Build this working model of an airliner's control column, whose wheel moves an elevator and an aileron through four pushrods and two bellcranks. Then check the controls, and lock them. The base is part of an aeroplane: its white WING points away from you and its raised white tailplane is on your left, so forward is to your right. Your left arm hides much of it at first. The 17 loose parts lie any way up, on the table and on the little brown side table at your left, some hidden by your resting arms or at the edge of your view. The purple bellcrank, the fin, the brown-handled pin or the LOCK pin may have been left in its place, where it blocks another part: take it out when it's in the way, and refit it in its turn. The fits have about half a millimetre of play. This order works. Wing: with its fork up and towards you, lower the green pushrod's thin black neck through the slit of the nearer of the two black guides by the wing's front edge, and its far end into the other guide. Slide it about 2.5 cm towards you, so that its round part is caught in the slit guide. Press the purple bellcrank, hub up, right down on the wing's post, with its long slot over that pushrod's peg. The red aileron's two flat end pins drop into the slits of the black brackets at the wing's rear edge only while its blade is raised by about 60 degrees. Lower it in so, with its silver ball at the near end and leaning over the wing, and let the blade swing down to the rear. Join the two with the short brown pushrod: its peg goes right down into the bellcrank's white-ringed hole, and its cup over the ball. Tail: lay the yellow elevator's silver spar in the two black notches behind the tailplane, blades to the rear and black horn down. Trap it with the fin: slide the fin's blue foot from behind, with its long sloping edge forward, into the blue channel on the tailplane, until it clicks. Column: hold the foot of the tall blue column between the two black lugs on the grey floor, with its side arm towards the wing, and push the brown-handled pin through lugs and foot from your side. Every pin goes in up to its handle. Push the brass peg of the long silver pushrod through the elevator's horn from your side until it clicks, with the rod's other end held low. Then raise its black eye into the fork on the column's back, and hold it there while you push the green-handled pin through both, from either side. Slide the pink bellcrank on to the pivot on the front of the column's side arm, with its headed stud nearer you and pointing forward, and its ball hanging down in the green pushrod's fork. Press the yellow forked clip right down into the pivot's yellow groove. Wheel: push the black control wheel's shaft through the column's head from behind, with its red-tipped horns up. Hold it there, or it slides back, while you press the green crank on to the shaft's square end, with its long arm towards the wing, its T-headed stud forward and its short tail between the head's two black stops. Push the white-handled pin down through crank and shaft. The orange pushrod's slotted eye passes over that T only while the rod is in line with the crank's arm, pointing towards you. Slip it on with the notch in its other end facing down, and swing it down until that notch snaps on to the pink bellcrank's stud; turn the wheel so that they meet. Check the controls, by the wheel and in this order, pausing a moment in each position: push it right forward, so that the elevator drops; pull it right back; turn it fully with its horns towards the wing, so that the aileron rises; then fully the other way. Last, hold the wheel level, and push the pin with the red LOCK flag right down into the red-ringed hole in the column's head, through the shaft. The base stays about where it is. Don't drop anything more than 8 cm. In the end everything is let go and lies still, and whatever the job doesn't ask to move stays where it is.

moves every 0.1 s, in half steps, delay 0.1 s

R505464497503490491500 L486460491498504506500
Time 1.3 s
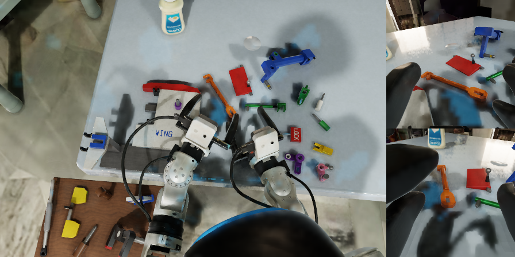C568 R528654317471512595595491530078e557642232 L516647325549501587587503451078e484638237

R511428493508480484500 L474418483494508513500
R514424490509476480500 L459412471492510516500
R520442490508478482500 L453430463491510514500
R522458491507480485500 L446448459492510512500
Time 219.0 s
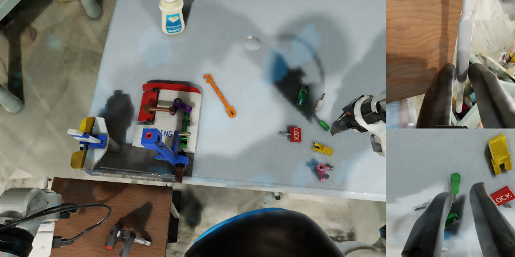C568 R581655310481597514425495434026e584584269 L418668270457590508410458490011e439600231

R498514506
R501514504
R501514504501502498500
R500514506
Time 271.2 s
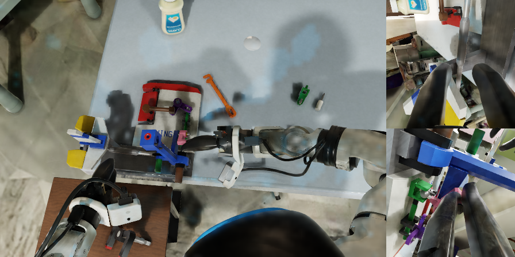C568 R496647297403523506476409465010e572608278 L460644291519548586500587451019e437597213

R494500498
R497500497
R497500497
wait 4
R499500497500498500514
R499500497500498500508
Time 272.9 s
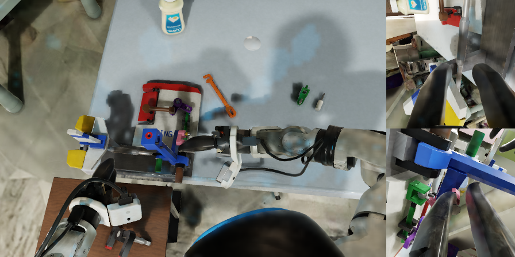C568 R496647297403524506476410465018e572608279 L460644291519548586500587451019e437597213

R528490493
R526490492
R515496492
R511496493
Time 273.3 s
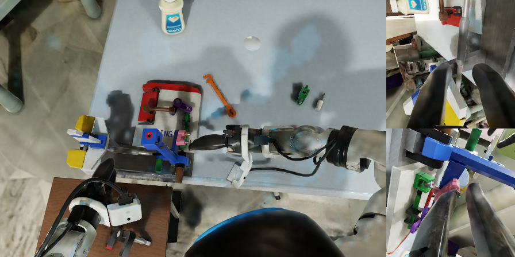C568 R501646297403524506476409465018e576606277 L460644291519548586500587451019e437597213

R513496494
R515496494
R515496494
R515496494
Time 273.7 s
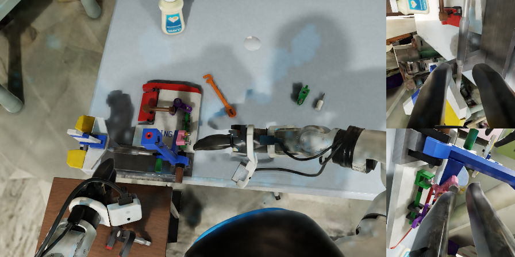C568 R503645296403523506476409466018e577604276 L460644291519548586500587451019e437597213

R515498494
R508498494
R503500497
hold
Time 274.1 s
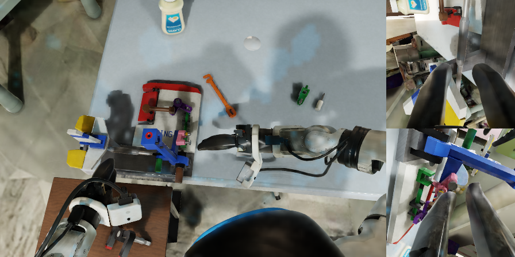C568 R505644296403523506476409466018e578603275 L460644291519548586500587451019e437597213

hold
hold
hold
R504502501495508496512
R508502503487516494512
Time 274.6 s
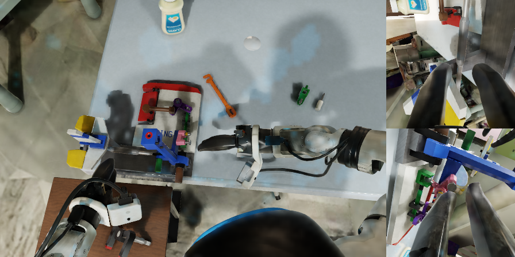C568 R505644296403524506476409466021e579603275 L460644291519548586500587451019e437597213

R523502501473532491507
R535504501466542488500
R552506501458550486500
R559506501456552485500
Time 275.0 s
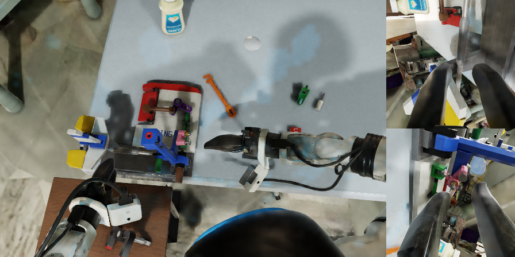C568 R510645296408533521464408484030e583600272 L460644291519548586500587451019e437597213

R570510500454554487500
R573512497454554487500
R580516495453554484500
R580516493453554484500
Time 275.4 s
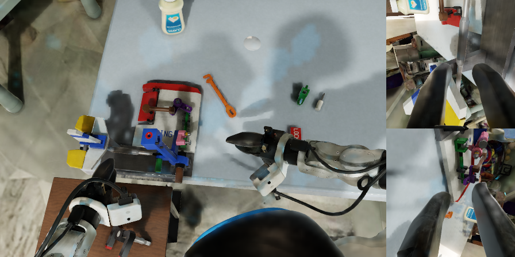C568 R522645298422548539456413520030e587592265 L460644291519548586500587451019e437597213

R582518494453554484500
R585520493450554485500
R587520491450556485500
R589520492453556484500
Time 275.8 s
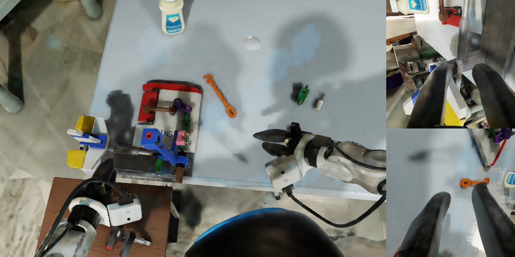C568 R537646299443567547460427556030e589584260 L460644291519548586500587451019e437597213

R589520492453556484500
R589520492453556484500
R592518495453558484500
R595516494453558482500
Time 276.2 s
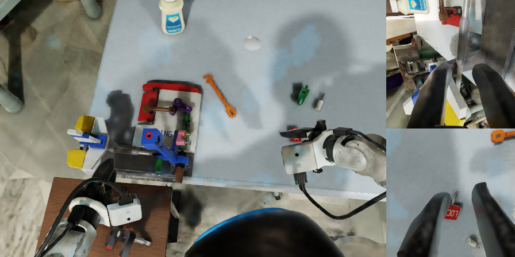C568 R550648299465584541477449583030e589580257 L460644291519548586500587451019e437597213

R593516493453558482500
R590514495454558480500
R582512496455558483500
R575510496455556483500
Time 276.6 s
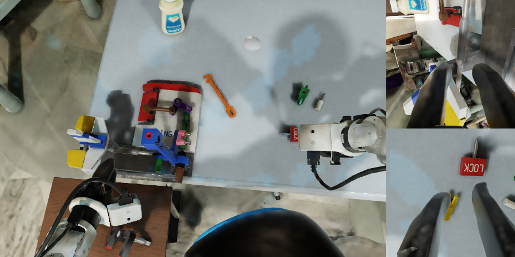C568 R565651300486596525503475597030e589581258 L460644291519548586500587451019e437597213

R559508495463550485500
R546504494469542485500
R531500496479530489500
R520500496486520491500
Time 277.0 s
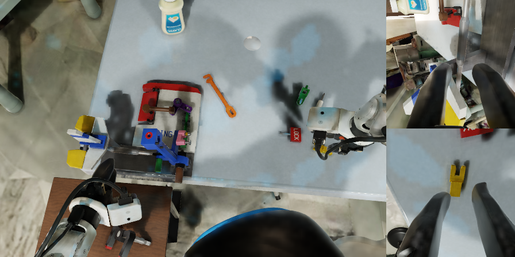C568 R572652300498600506527495596030e588585263 L460644291519548586500587451019e437597213

R515500499494512494500
R511500499497506497500
R506500500
R506500500
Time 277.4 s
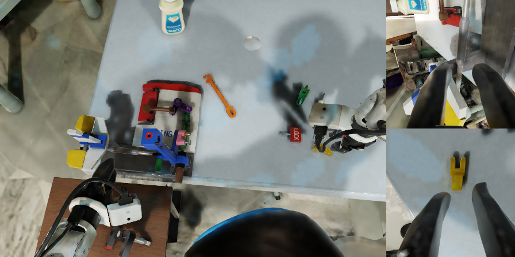C568 R574652300500600502533498594030e587586264 L460644291519548586500587451019e437597213

R506500502
R504500501
hold
hold
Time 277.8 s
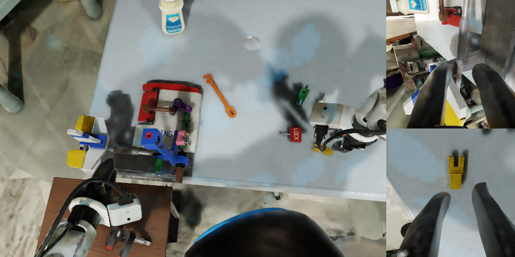C568 R575652300501600502534498594030e587586264 L460644291519548586500587451019e437597213

hold
R501506498
R501512498
R501516498501500503500
R501518498
R501518498
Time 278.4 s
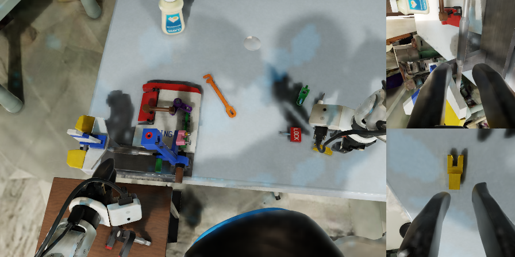C568 R575654301501600502533497594030e587587264 L460644291519548586500587451019e437597213

R501518498
R499518497
R499518496
R499518496
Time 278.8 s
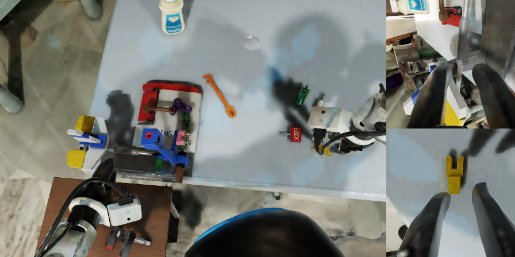C568 R575657301501600503533497594030e587588265 L460644291519548586500587451019e437597213

R499518496501502503500
R499518497
R497518497
R499518497
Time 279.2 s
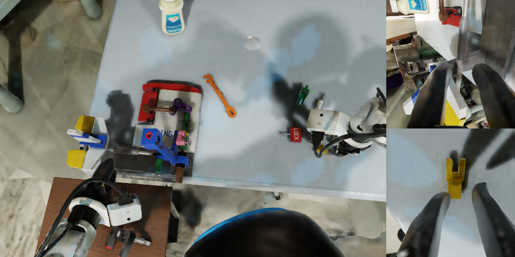C568 R575659300500600504533496594030e587589265 L460644291519548586500587451019e437597213

R499518496
R499516496
R499512497
R499508497
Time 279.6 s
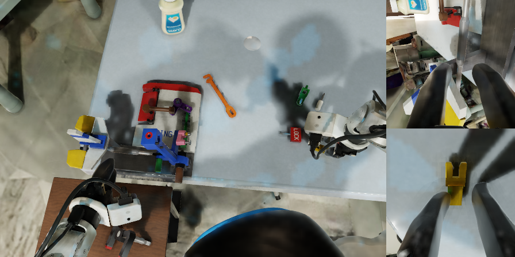C568 R575662300500600504533496594030e587590266 L460644291519548586500587451019e437597213

R499504496
R501504496
R499504496
R499502496
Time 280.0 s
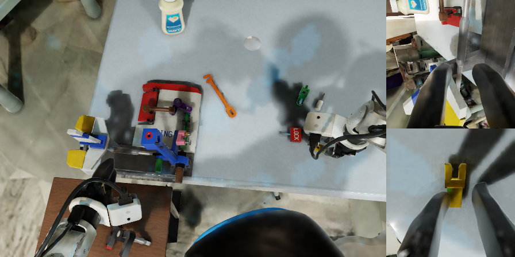C568 R575663301500600504534496594030e587591266 L460644291519548586500587451019e437597213

R499502496
hold
hold
hold
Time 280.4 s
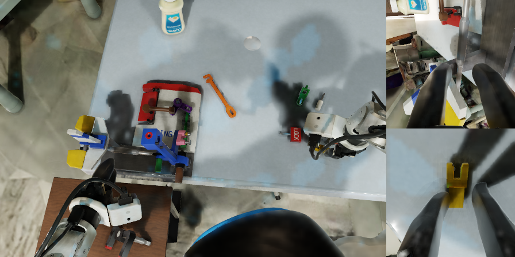C568 R575663300500600503534497594030e587591266 L460644291519548586500587451019e437597213

R500500500500500500470
R500500500500500500470
R500500500500500500484
R500500500500500500488
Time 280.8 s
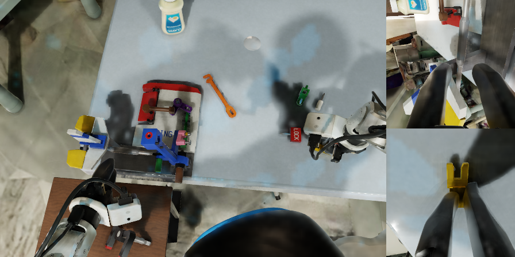C568 R575663300500600503534497594013e587591266 L460644291519548586500587451019e437597213

R500500500500500500488
R500500500500500500488
R500488500
R500476500
R500466500
R499464502
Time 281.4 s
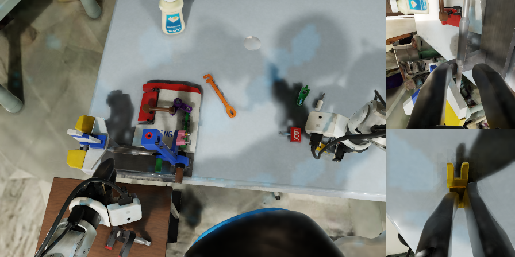C568 R575661300500600503534497594013e587590266 L460644291519548586500587451019e437597213

R499476502
R497490501
R499496504
R501496504
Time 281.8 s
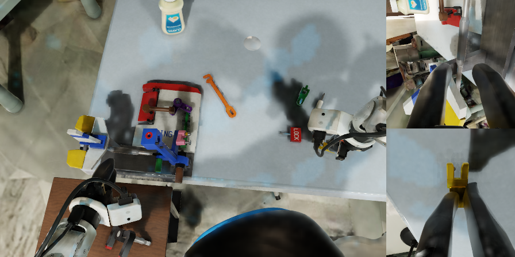C568 R575657300499600503535498594013e587588265 L460644291519548586500587451019e437597213

R501496504
R501496504
R501496504
hold
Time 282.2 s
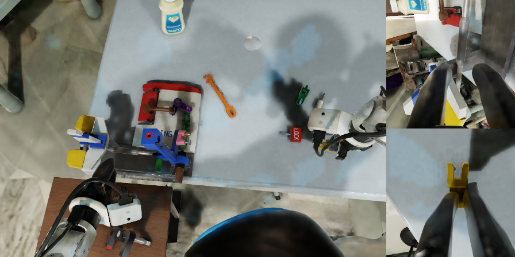C568 R575657300499600503534498594013e587588264 L460644291519548586500587451019e437597213

hold
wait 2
R512482502503496497490
R521464505507492492490
R541454522518482479490
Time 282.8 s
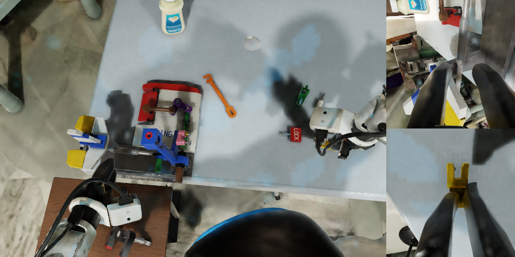C568 R577655300501600504534496594013e588587264 L460644291519548586500587451019e437597213

R552454539525472468490
R557462562534464456490
R552470577539460452490
R534476592541456453490
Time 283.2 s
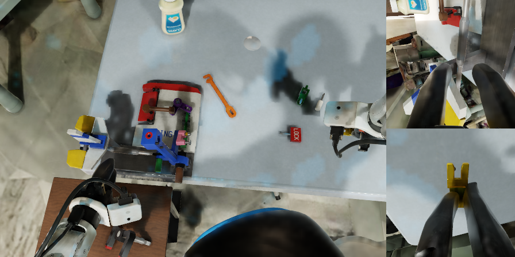C568 R585648307518596522516475596013e588584261 L460644291519548586500587451019e437597213

R521478596541454455490
R501476597541450455490
R493470597543450455490
R471468593541448459490
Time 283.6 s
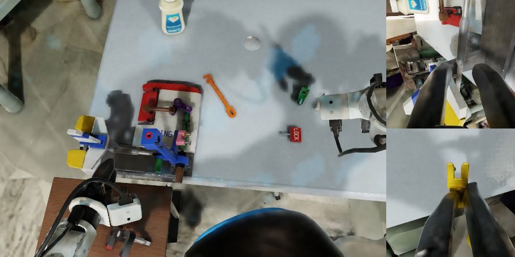C568 R587645323531580551479453586013e587587264 L460644291519548586500587451019e437597213

R459464590543446462490
R438462583541442465490
R426460576539440467490
R409462564538438469490
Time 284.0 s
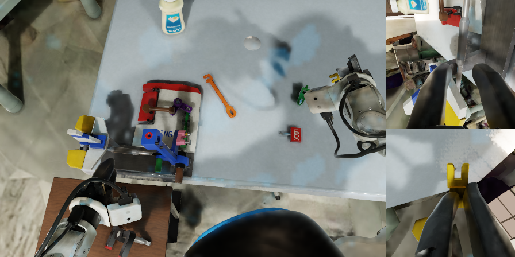C568 R579640337524558578443444559013e586591268 L460644291519548586500587451019e437597213

R399462557537438470490
R385466541537436472490
R378468531536434474490
R371472513534432475490
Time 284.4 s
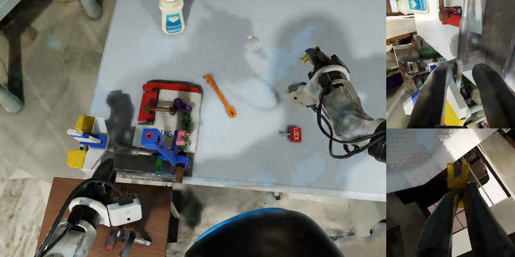C568 R562635345498537593418446520013e583595272 L460644291519548586500587451019e437597213

R368474504531432477490
R363480487530432479490
R361486474530430479490
R364492458528430480490
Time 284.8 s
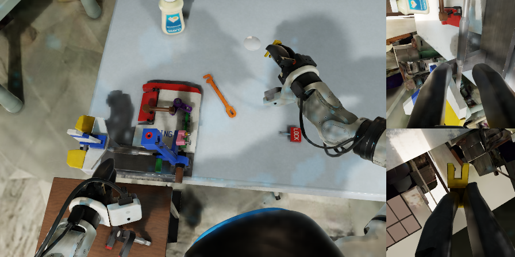C568 R540632345464522591413458475013e580598275 L460644291519548586500587451019e437597213

R367496449526428479490
R372502434523428480490
R378508423523428480490
R390514412523428482490
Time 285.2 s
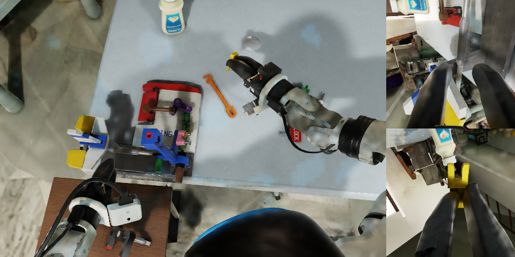C568 R519632336430515570429474435013e577600277 L460644291519548586500587451019e437597213

R398518409521430482490
R419520416516440484490
R435518423513448486490
R453518432510456489490
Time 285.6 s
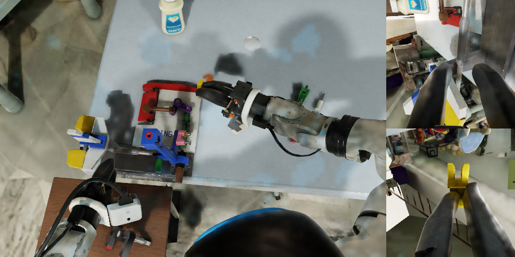C568 R504635322410517540458489410013e573602279 L460644291519548586500587451019e437597213

R460516436510460491490
R465518440508462490490
R467516440508462490490
R473516449507468492490
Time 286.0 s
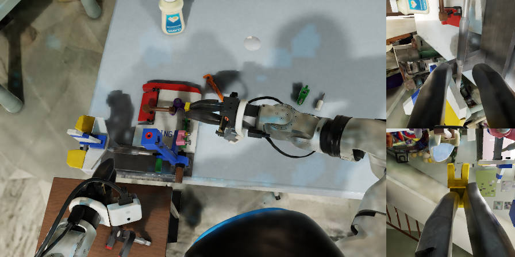C568 R498638312404522519480496402013e572602280 L460644291519548586500587451019e437597213

R479514455504472495490
R486508468503480497490
R489504477503486499490e486490510
R490500486502492501490e487490508
